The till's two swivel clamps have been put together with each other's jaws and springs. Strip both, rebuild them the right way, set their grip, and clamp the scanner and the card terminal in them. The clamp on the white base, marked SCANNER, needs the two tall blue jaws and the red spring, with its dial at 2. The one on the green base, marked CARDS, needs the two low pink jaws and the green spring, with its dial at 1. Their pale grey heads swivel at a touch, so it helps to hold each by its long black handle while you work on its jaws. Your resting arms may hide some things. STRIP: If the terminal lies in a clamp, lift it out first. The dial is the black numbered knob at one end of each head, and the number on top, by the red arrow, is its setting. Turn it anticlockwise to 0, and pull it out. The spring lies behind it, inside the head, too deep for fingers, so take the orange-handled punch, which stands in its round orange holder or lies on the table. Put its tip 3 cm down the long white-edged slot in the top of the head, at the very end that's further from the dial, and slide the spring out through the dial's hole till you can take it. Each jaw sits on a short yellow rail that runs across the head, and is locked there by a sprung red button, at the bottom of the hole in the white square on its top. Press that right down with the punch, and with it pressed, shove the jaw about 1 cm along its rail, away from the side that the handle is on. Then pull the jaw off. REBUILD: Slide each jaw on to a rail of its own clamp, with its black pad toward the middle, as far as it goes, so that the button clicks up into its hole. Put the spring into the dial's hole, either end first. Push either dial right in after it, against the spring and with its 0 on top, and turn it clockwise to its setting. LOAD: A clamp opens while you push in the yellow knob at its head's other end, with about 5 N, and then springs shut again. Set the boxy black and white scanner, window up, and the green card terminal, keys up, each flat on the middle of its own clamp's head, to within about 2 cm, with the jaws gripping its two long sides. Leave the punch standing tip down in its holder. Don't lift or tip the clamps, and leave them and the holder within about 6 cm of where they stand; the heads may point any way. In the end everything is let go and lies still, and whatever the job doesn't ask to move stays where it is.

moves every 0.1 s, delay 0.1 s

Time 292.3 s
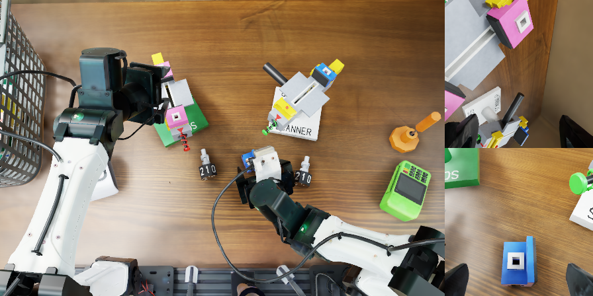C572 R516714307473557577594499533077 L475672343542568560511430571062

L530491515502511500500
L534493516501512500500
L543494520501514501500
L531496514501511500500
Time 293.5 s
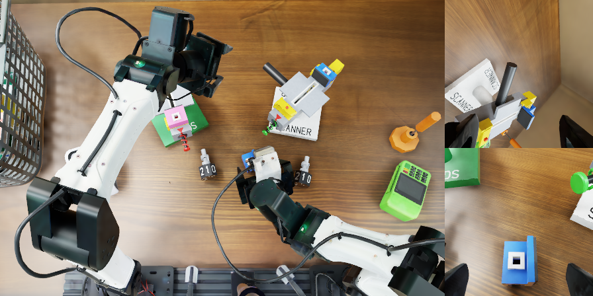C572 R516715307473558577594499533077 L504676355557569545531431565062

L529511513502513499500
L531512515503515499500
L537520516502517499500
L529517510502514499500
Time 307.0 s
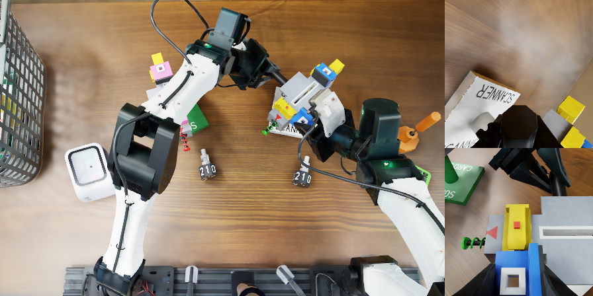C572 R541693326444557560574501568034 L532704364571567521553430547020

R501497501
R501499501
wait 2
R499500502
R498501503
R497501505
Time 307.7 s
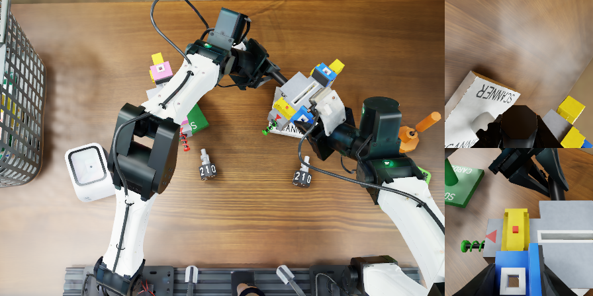C572 R541692327444556561574500568034 L532704364571567521553430547020

R495502505
R496501504
R498502502
R500501502
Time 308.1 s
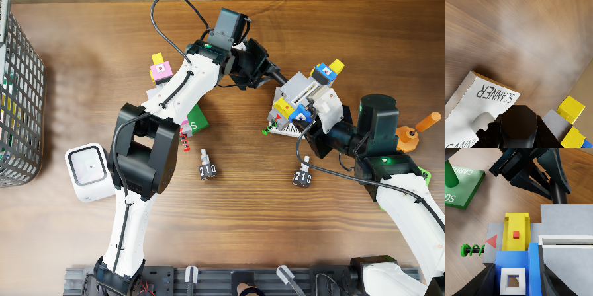C572 R540693328443556560573501568034 L532704364571567521553430547020

R500501502
R500501502
R500501502
hold
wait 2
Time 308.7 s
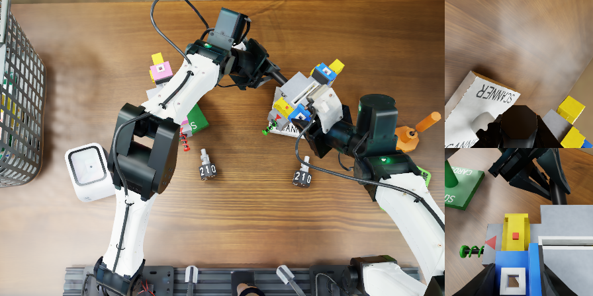C572 R540693328444556561574501568034 L532704364571567521553430547020

hold
hold
hold
R496500503
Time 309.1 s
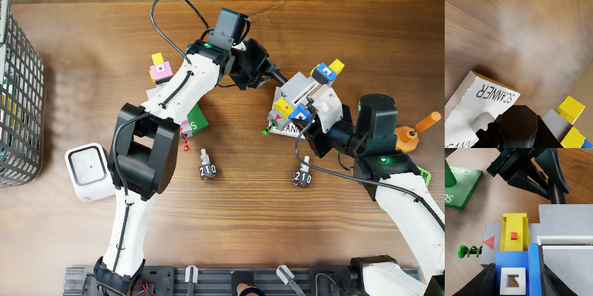C572 R540693328444557561574500567034 L532704364571567521553430547020

R493500507
R491501509
R492501510
R492501510
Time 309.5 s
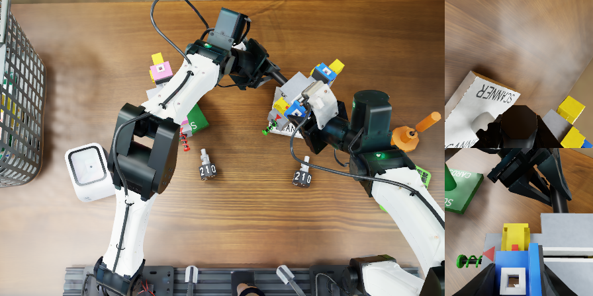C572 R537693331444556561573500568034 L532704364571567521553430547020

R492501510
R491502510
R491502510
R491502510
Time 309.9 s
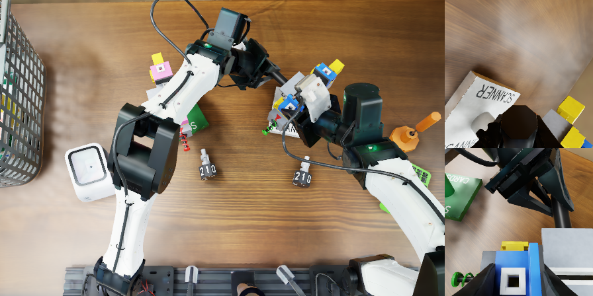C572 R534693335444556561573500568034 L532704364571567521553430547020

R493502509
R494501506
R492501504
R492501503
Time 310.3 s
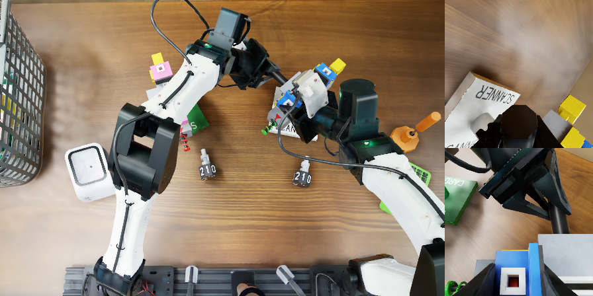C572 R534693336445557562575500566034 L532704364571567521553429547020

R492501503
R492501503
R492501503
R492501503
R492501503
R492501503
R495501501
R497501499
R497501498
R499501496
R501501493
R502501492
R502501493
R502501493
R501501493
R501501492
R501501493
R501501493
R500501492
R500502493
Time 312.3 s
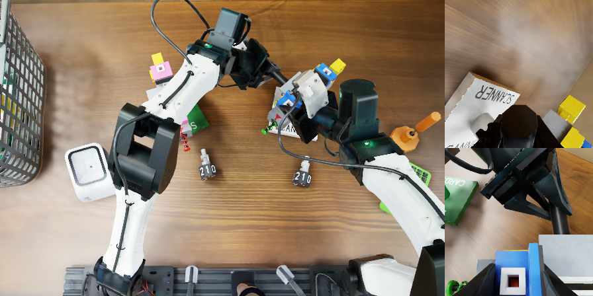C572 R534693335445556561574500567034 L532704364571567521553429547020

R500502495
R501502496
R502502497
R502502498
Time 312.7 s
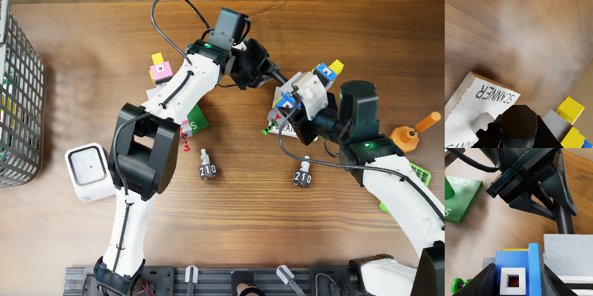C572 R533693335443556560573500568034 L532704364571567521553429547020

R503502498
R503502498
R503502498
R503502498
R503502498
R503502498
R503502498
R500502501
R498502504
R498502504499502500522
R499502504499502500522
R500502505499502500515
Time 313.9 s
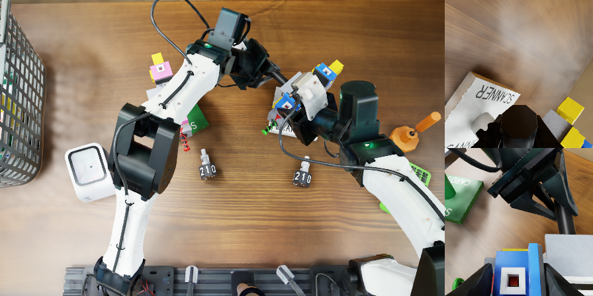C572 R533693335443556560573500569054 L532704364571567521553429547020

R500502504
R500502505
R500502505
R500502504
R500502504
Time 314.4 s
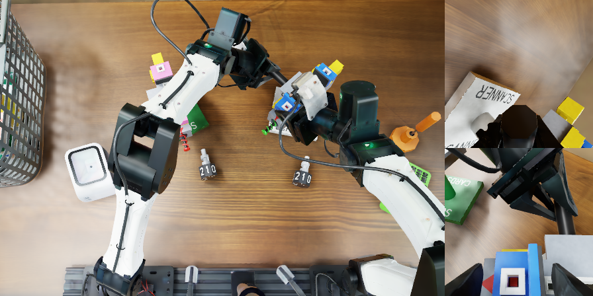C572 R533693335443556560573501568055 L532704364571567521553429547020

R503493500
R506483497
R509469493501503500500
R512454491504505500500
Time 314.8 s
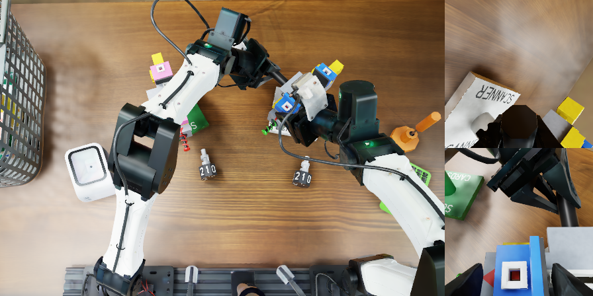C572 R533692333444560558574504568055 L532704364571567521553429547020

R510453491506512500500
R509461492505519500500
R509477486502524500500 L497500497500496500500
R511489481500527500500 L494500494500491500500
